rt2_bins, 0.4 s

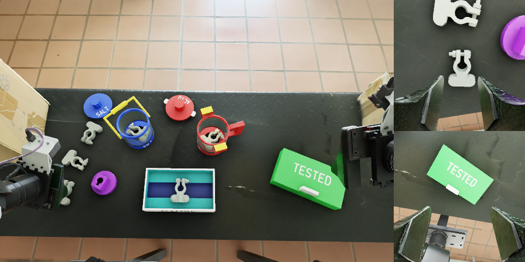R 232 -270 235, 51 10 -85, 19 -98 0, 84. L 205 385 58, 46 -10 -88, -24 -97 -2, 48. Camera 102 30 702, 38 1 -93, 1 -100 0

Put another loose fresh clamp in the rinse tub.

0 128 128 128 128 128 128 10 128 128 128 128 128 128 115
